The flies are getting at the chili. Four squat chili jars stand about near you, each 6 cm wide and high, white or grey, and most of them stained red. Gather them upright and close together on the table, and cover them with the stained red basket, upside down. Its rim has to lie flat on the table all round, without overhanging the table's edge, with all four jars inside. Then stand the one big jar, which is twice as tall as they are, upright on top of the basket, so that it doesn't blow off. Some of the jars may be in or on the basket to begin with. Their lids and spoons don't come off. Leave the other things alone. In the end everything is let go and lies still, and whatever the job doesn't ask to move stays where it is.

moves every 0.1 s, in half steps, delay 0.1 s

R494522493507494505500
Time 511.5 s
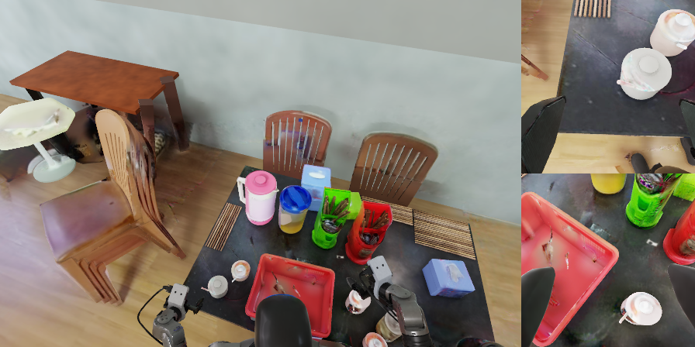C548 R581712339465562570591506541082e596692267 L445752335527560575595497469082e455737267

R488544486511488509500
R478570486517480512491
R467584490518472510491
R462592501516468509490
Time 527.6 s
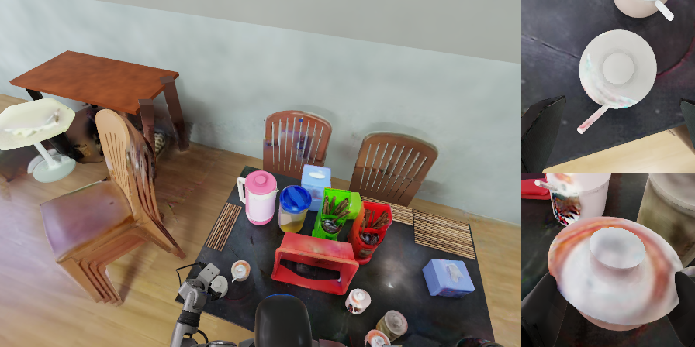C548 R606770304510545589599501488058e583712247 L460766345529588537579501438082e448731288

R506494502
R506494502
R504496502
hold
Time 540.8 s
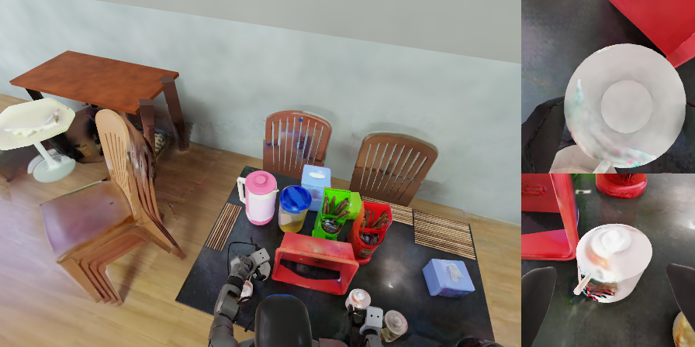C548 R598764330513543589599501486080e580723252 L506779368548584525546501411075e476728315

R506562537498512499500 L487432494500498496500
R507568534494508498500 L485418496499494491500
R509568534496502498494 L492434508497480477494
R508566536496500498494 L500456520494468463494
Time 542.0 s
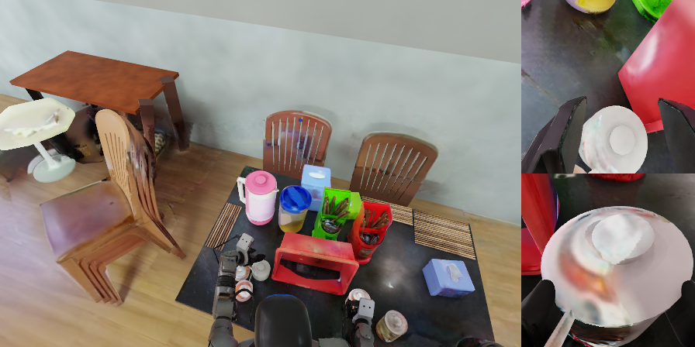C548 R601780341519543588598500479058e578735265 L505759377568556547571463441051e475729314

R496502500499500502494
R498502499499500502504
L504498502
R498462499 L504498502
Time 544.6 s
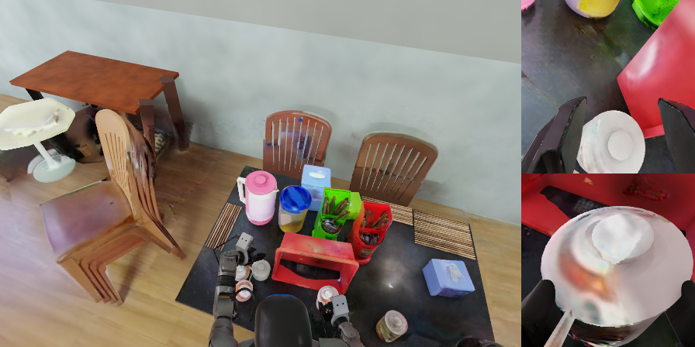C548 R564770340474543587596500529058e581730260 L505759378568555548572462442051e475729314

R350504514499440502500
R350502510497440501500
R353502507498440499500
R358504500496440498500
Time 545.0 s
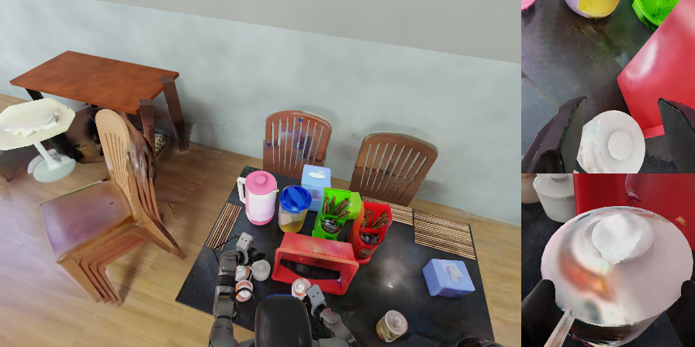C548 R539768346445540573580499560058e580735272 L505759378568555548572462442051e475729314

R362506498494440498500
R371514493493440497500
R379520492493440495500
R419536487493458495500
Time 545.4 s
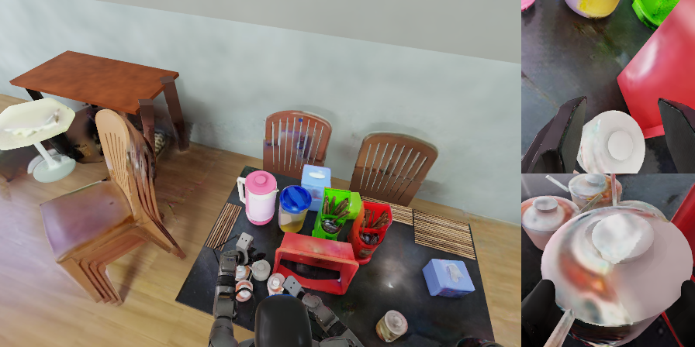C548 R516767348423541549554499584058e576738287 L505759378568555548572462442051e475729314

R449544487495474496500
R475548487496488498500
R483542495500492500500
R486532496
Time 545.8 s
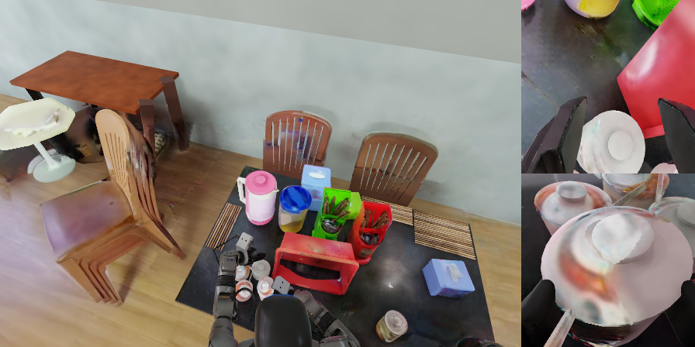C548 R509775347418544537542501591058e571740294 L505759378568555548572462442051e475729314

R486524496
R485510496
R484500497
R485496496
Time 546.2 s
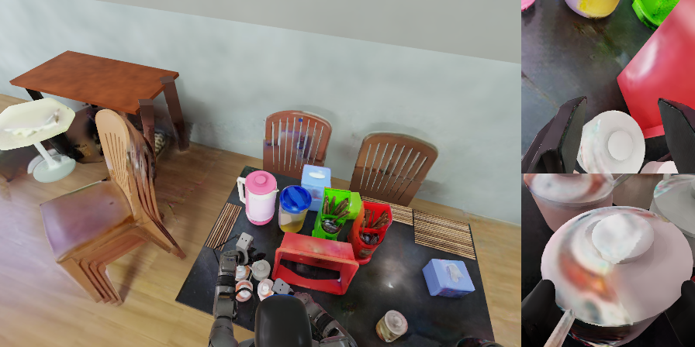C548 R509779347418544537541501591058e569741294 L505759378568555548572462442051e475729314

R485496496
R485496496
R485496496
R488496497
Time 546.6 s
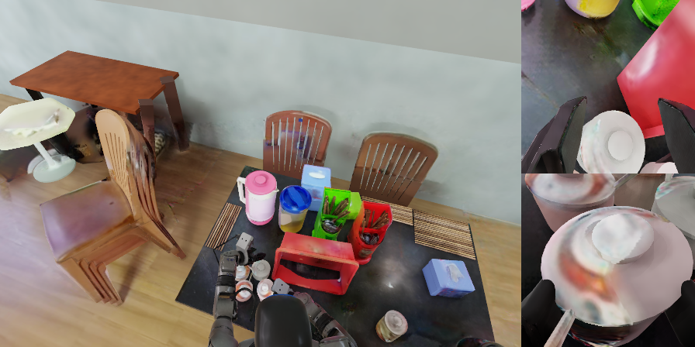C548 R508779347418544536541501591058e569741294 L505759378568555548572462442051e475729314

R492496499
R496498500
hold
hold
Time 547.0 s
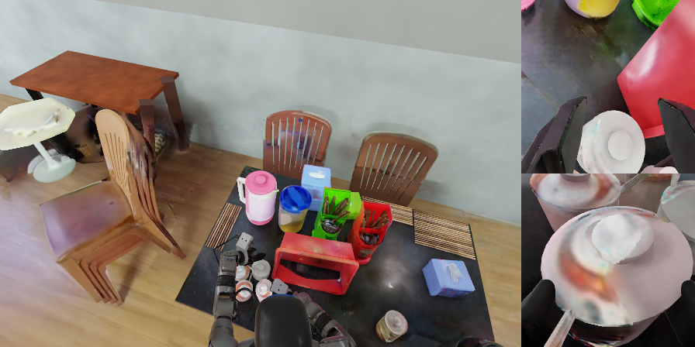C548 R507779346417544535540501592058e568741295 L505759378568555548572461442051e475729314

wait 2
R500500500500500500518
R500500500500500500518
R501502498500500500511
R503502499
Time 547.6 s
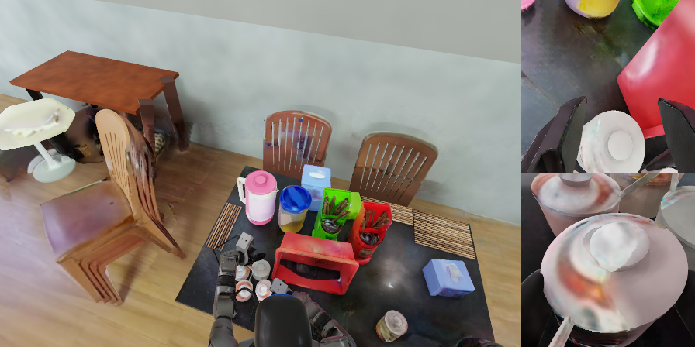C548 R507778347417543535539500592075e568741295 L505759378568555548572461442051e475729314

hold
R503504499
R511480494 L502500501496496494494
R521456492 L506502502491492490494
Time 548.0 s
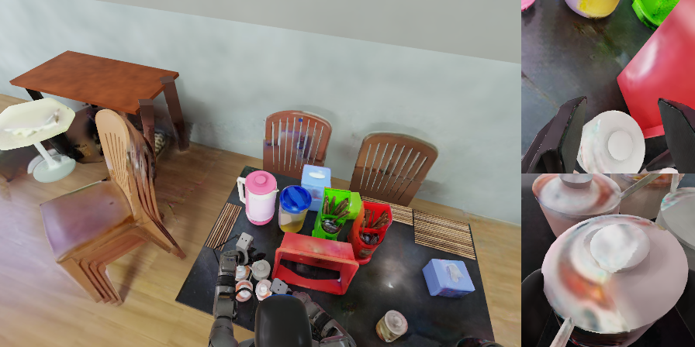C548 R507778346417543535539500592075e569740294 L505758378568555548572461442050e476729314

R534422486499502502500 L507504505487488486491
R543400486496504505500 L505506504486486483494
R575408487490510513486 L505506504484484482489
R602422491485516520486 L508506506483482480492
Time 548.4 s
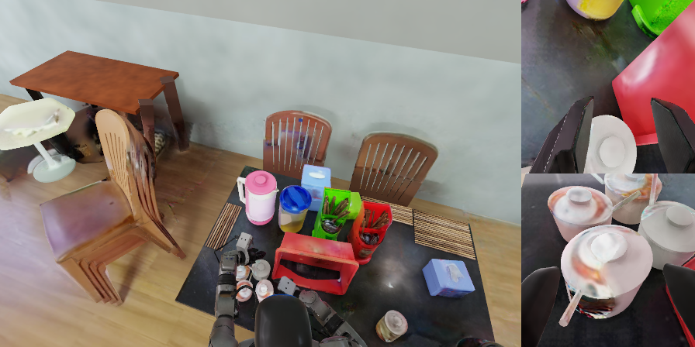C548 R515767344418544536541501591072e577737290 L507759379570553549572452450039e477728315

R626444495482522523480 L510504507481482479488
R630450501484524522487 L509506504481482479491
R636460502486526518482 L510504502481482479488
R643468502487530516488 L510504502481482479492
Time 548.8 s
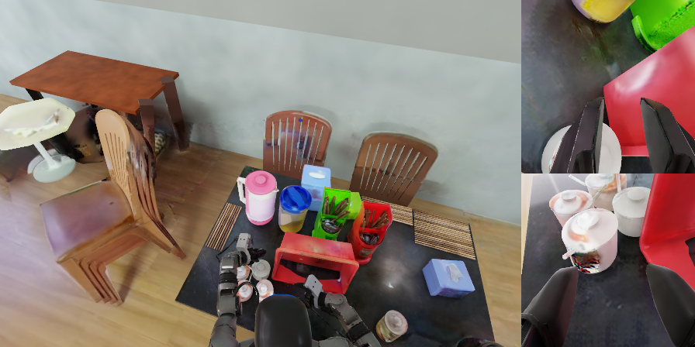C548 R536759341418541540551517585047e587729281 L508760380570549551570439463024e479727316

R645470501487532514483 L511500505481482479488
R648470500488532512488 L512502503478482480492
R650472499487534510482 L513500501478482480492
R653472498488538508487 L511500500478484480495
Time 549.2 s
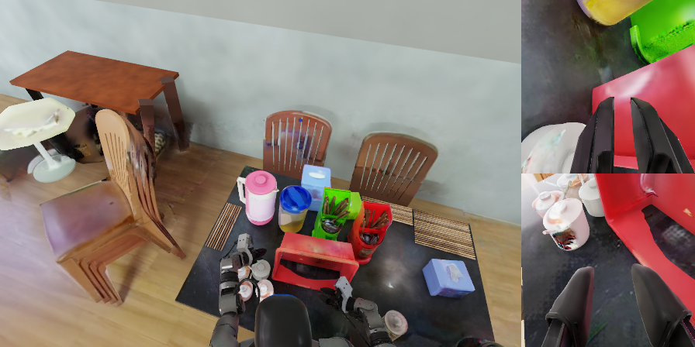C548 R557757339422540549561529574028e591723274 L510760381570547553566429476011e480726317

R653472502488542508485 L511498500481484479500
R655472510488544508490 L513498501479484478500
R645480538490550509490 L515498500479482478496
R635488562492556509500 L515498500479482478500
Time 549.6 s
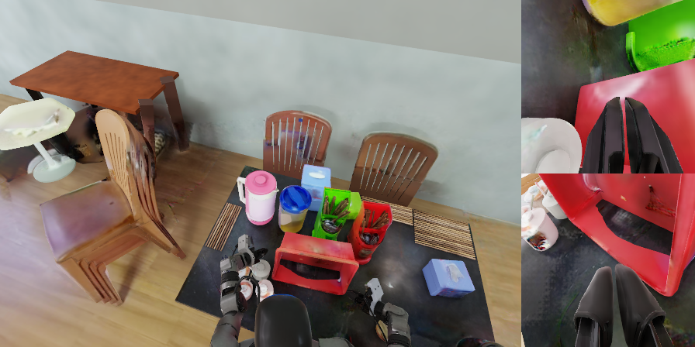C548 R585753340434541563575538554002e593718275 L512760381570545556557418494002e482726317

R589510588491556516500 L512498498484486482500
R552534598490554519500 L507498499487488486500
R520546580492542518500 L507498499489490489500
R510548554492532514500 L507496499491490490500
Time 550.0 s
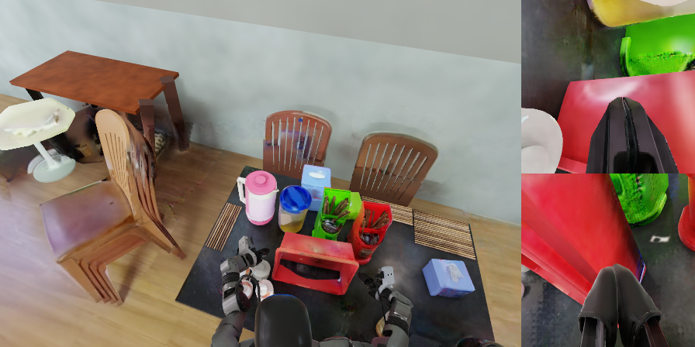C548 R597753358451534580582548530000e592720288 L514759381569543558548413507000e484726317

R510532522493518506500 L503500499494494493500
R512512507497510501500
R514502497 L500504496
R512498498 L499504497
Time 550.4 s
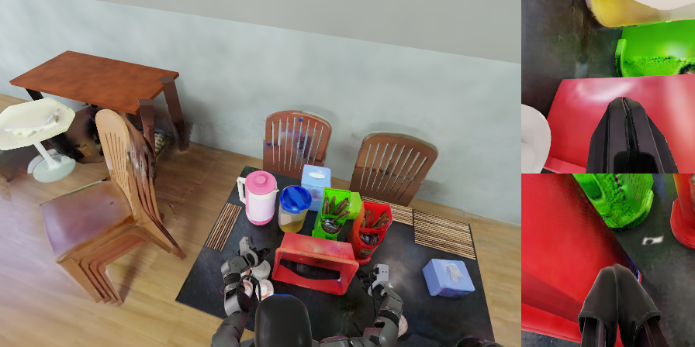C548 R597759363457535583582554520000e589723294 L515759381569542559544411512000e485727316

R510496498 L499504497
R509496499 L500504496
R506494501 L499502497
R506494502
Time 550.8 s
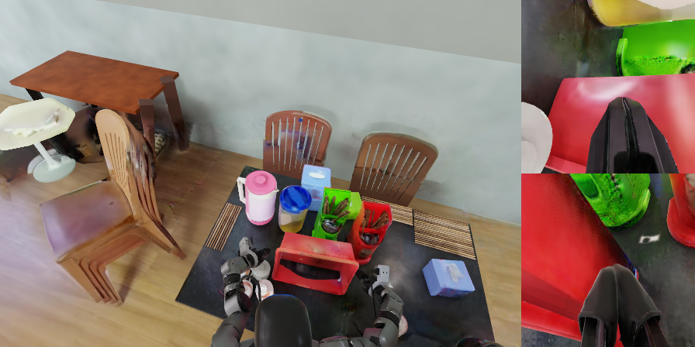C548 R597759362458535584583553519000e589723294 L515759381569542559544411512000e485727316

R504496502
R504496502
R502498501
hold
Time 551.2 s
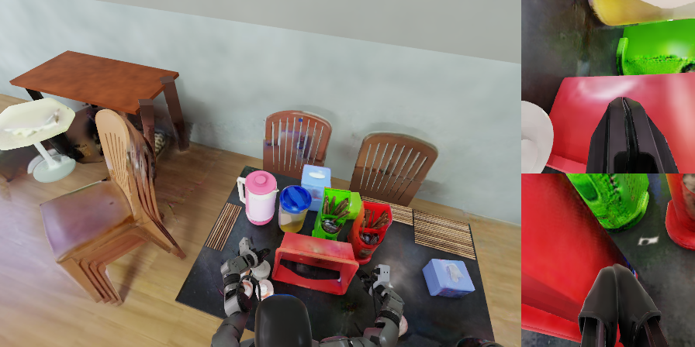C548 R598759363459535584583553519000e589723294 L515759381569542558544411512000e485727316

hold
hold
hold
R487508514 L517508505
R476516531499498497500 L535516509498498499500
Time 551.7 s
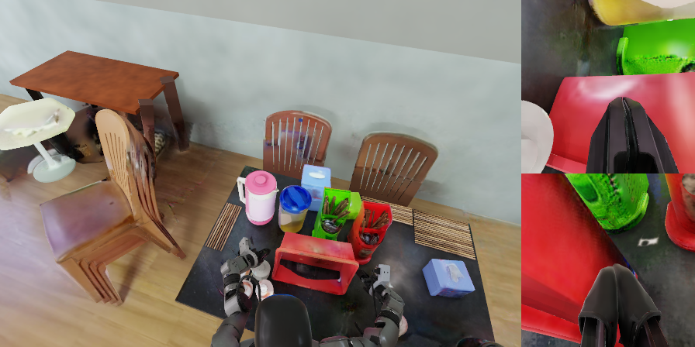C548 R598758363458534584583553519000e589723294 L515759381569542558544411512000e485727316

R470518529500496500500 L539516506494498498500
R470520513498492504500 L529514499490496498500
R469516502499492508500 L522510494487496499500
R466512503501490509500 L521506496490496498500
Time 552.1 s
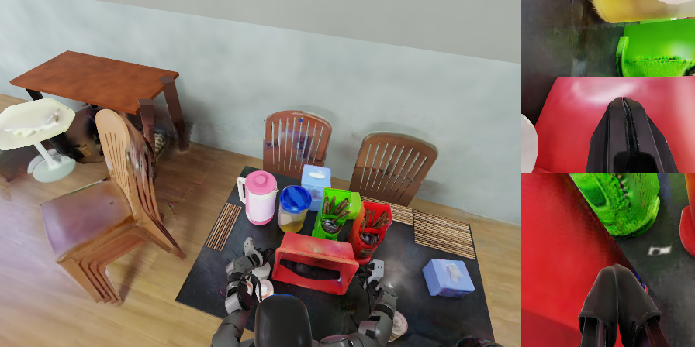C548 R593759368456532584581554522000e587724299 L520761382569544558543411516000e486725317

R464510504501490509500 L520500500491494496500
R465510507501492509500 L520500500491494496500
R464510504499492506500 L528500495493500497500
R460508502499490506500 L537498490495504496500
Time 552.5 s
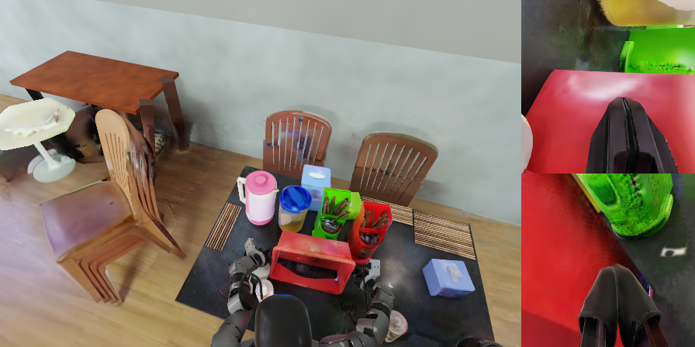C548 R590760369453530583579556524000e586724300 L520762383565547560542412522000e488725317

R458506502499490506500 L541500485495508496500
R456506501500490511500 L541504481495508496500
R458500502502488512500 L543498477496514494500
R459494500503486512500 L541494476499516493500
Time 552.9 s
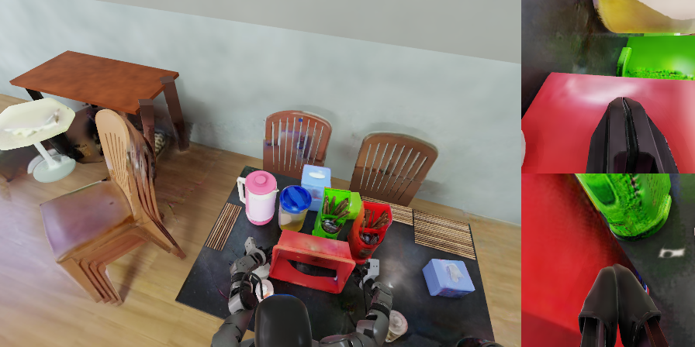C548 R590760369454531583581554524000e586725299 L520761384563546562542412523000e489725317

R458480497509482510500 L542482472502526490500
R460464498515480511500 L542466472507530488500
R465436500525476508500 L547442466512540483500
R469412502534472508500 L548426464519544482500
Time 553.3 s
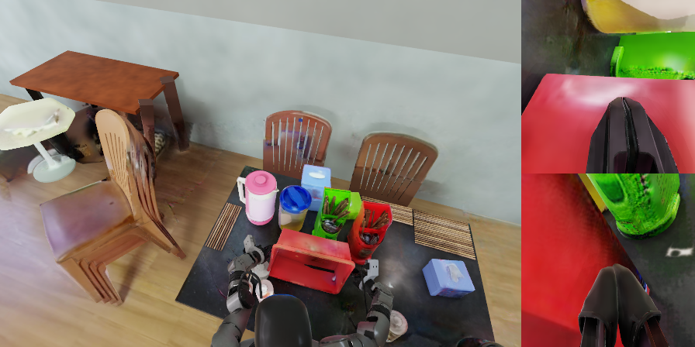C548 R589758368451529582579554528000e586725298 L520757385567542561541410516000e487724318

R463406495540468504500 L543418460525548482500
R461410490543468501500 L541420455531548483500
R458410486545468497500 L538422451532548486500
R457408488548468494500 L536424450534548486500
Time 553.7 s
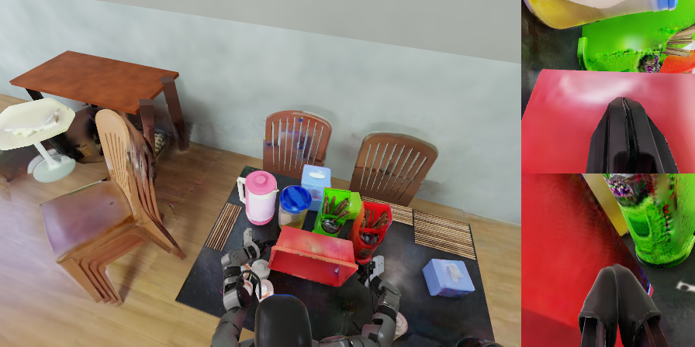C548 R588745367442515580576545547000e588723295 L519743383579527554538408491000e484722320

R441422486549466493500 L521442446534546493500
R426438484548464490500 L506458446536542498500
R415450481549462486500 L495468446537538500500
R409458479548460486500 L491468450539538501500
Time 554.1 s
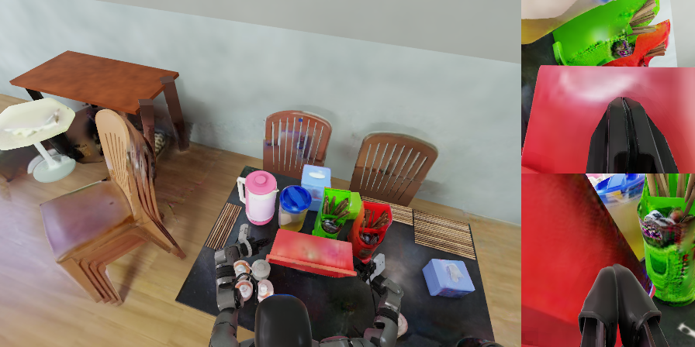C548 R583734365433502575573524564000e589724293 L514734379588518545536415463000e478723319

R402470475545460480500 L485472454541534505500
R397480476544460479500 L481476457543532507500
R391490475543462477500 L475480461544528510500
R388496476541462474500 L472480464545528511500
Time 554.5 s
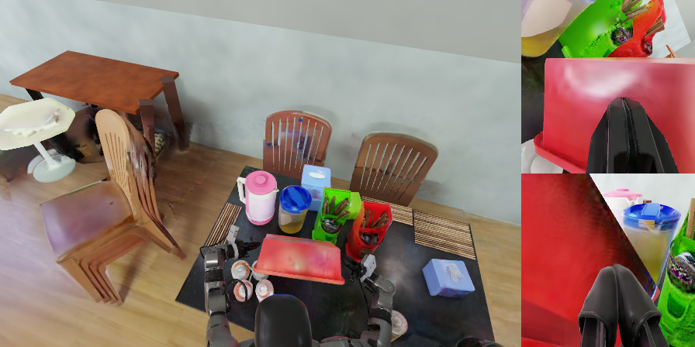C548 R573730363424493564564498576000e587727292 L503733374590519539541431440000e469724316

R389500474540462472500 L472482464545526511500
R391504475539464471500 L474484465545526511500
R394508474539466471500e485512511 L476486466546524513500
R394512472539468471500e485512509 L476488466546524515500
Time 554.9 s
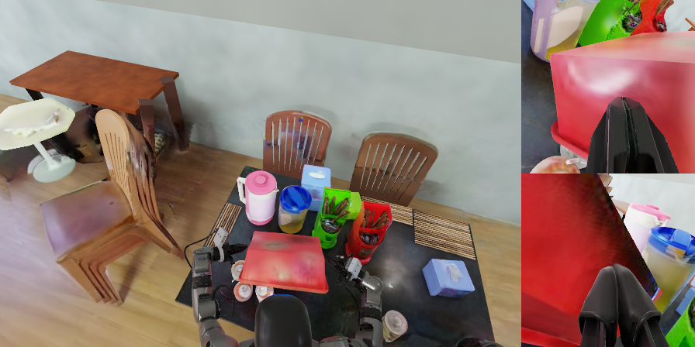C548 R560729361415494553552472581000e584730293 L491734371588525540547455424000e460725311

R397516471537468470500 L478492465548522516500e466506468
R397516471539470471500 L477492466548522516500e467504466
R403520472538472468500 L484496467548522514500
R408524471538474468500 L489500469548522516500
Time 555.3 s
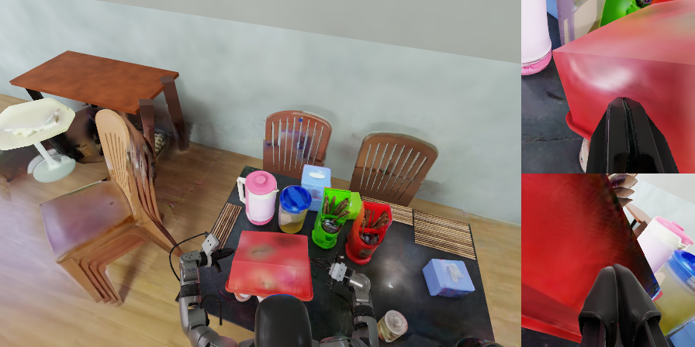C548 R548733359410501543537448577000e582732294 L479737368583533545552484416000e453726305

R408526471539474469500 L489504469547522518500
R406524471540474472500 L487506470548520520500
R414526472541476470500 L493518471547520522500
R420524474541476470500 L499532471544520525500e495512472
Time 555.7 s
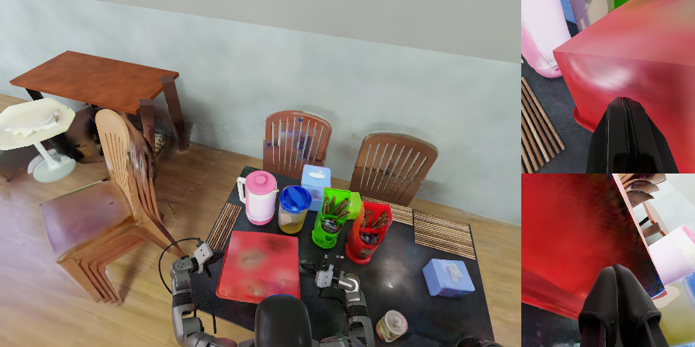C548 R539741357409517538516430570000e580733295 L470740365578535552551513415000e450727299

R430514476537480479500 L508530475536520522500e495508481
R437504480531480487500 L516524478526520515500
R448486484523484501500 L525510482515518504500
R454474487518484510500 L529506482509518499500
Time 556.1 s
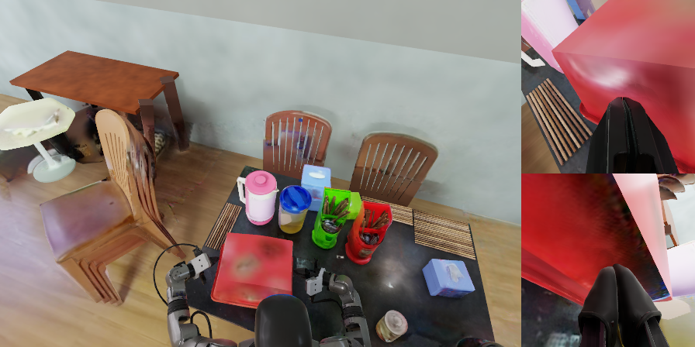C548 R535749355412531536497421561000e578735294 L466744364573537557546536419000e448727296

R455464489515486515500 L529506482503516499500
R455462489514488517500 L529506482501516498500
R456464492514488517500 L531506483501516498500
R456462492514488517500 L531506483501516498500
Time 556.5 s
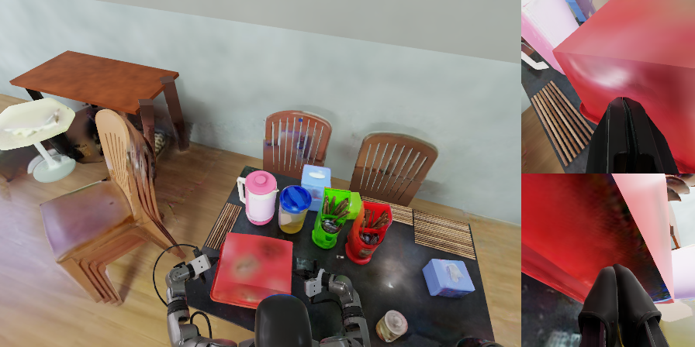C548 R534750354412533535495421561000e578735294 L466744364573536558545538419000e448728295

R456462492514488517500 L531506483501516498500
R456462490514488517500 L531506483499516497500
R459466489516486513500 L532512481504518502500
R464468487519486510500 L532518481508518506500
R470476485521486507500 L533530479514520513500
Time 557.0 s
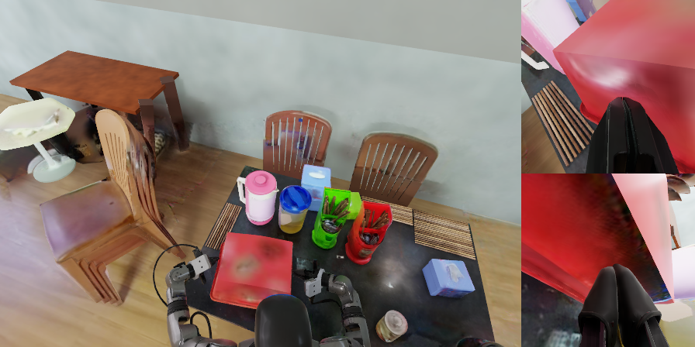C548 R534750354412533535494420560000e578735294 L466744364573536558545540420000e448728295

R476484485523486503500 L535540478517520516500
R477496483522486501500 L533550479517520520500
R476506485520486498500 L532556481517520522500
R472520488516488498500 L529564484514516523500
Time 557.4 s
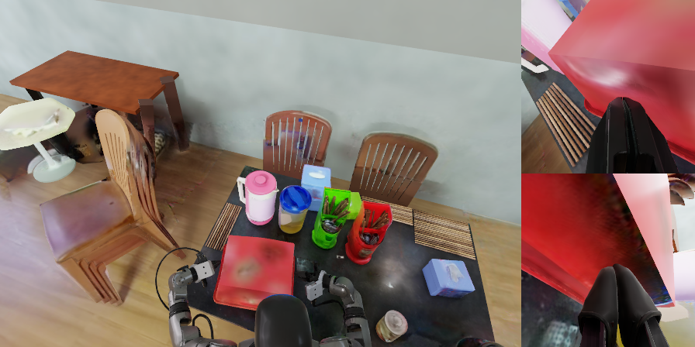C548 R536752353414537535487417554000e578735294 L467750362571539558536550422000e449729295

R469532491512490497500 L527566488512514523500
R466534492510490498500 L525562491511512520500
R464532493509490499500 L525556491508512517500
R461524494507490503500 L526548489507512514500
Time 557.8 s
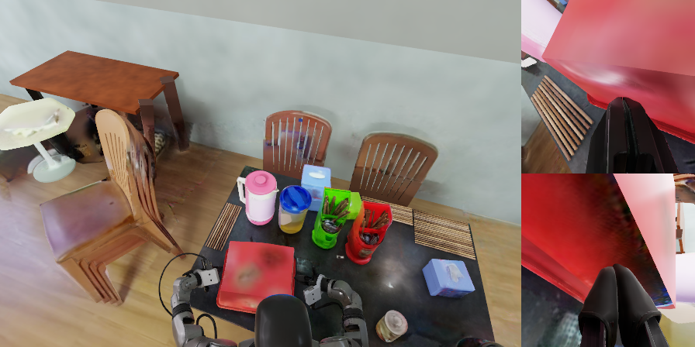C548 R537760352417543535480417552000e577736294 L468760362567545559528558423000e451730296

R461518494507492505500 L526540489506512511500
R463508495506492507500 L528530490506512507500
R465502496506492507500 L527522492506510502500
R477502497504494506500 L520512493503506499500
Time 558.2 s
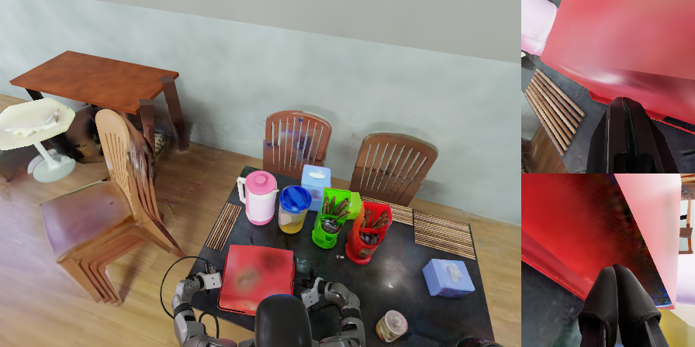C548 R537767352419548535475419552000e575737295 L467768362563551559522562424000e452730298

R489504500503496503500 L510510496500502500500
R486498498503496503500 L511510494
R484498497 L511508494
R482498497 L512508492
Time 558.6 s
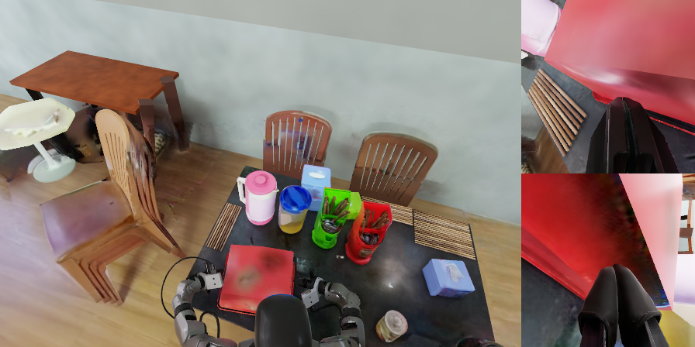C548 R537768352420548535474418551000e575737296 L468768362562550561522563426000e453730299

R481498494500496504500 L511508489
R480496496500496504500 L510508491
R480496496499496506500 L510508491
R480496496499496506500 L511508489
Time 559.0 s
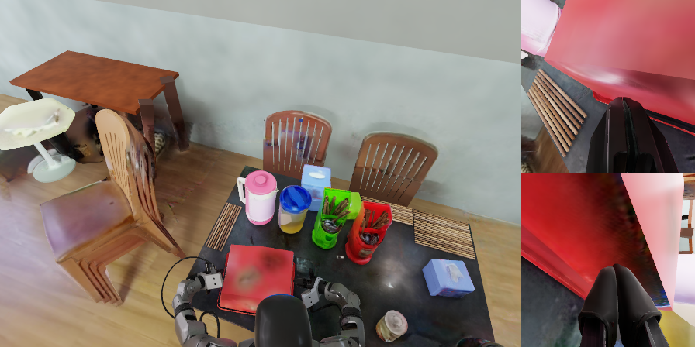C548 R537769352420548535473418551000e575737296 L468768362562550561522563426000e453730299

R480496496501496507500 L511508489
R483496495502496505500 L511508489
R482496497502496505500 L510508491
R481496494500496504500 L511508489
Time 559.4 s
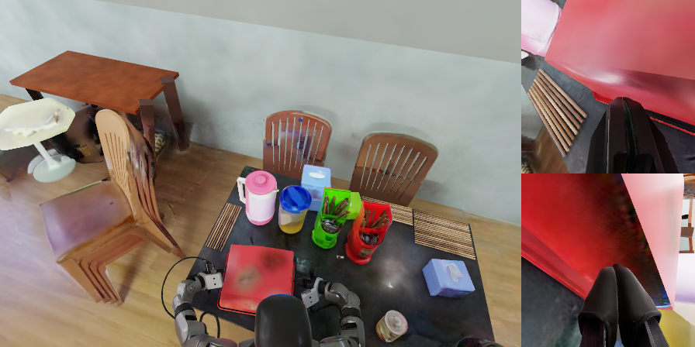C548 R537769352420548536474418552000e575737296 L468768362562550561523563426000e453730299

R481496494500496504500 L511508489
R502492494500496504500 L493498497497500501500
R524488495501496507500 L474488504496496505500
R523466497501496507500 L474472504496496505500
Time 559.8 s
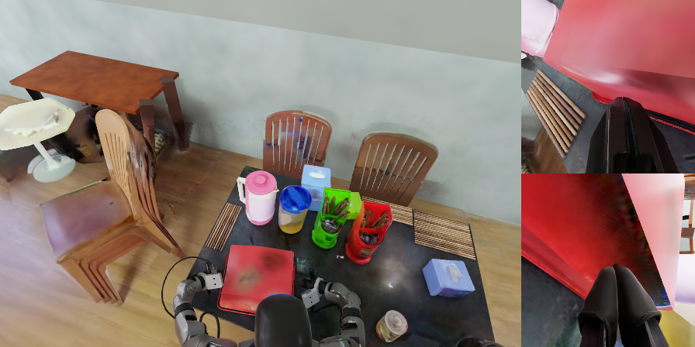C548 R538768352419548534473418551000e576736295 L468769362563551559520562424000e452730298

R517450501 L469450511501492503500
R515424500499506506500 L473424508501490498500
R522410501497512507500 L471410507500490496500
R541422496488526517514 L470422509488482486514
